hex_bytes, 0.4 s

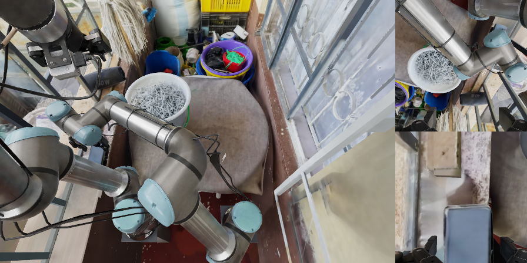R -483 872 430, 0 100 0, 100 0 3, 87. L -281 346 412, -16 87 47, -94 0 -33, 87. Camera 1064, -1 86 52, 100 1 0

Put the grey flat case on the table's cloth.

7FD7FD83180080080000180080080080080080000E
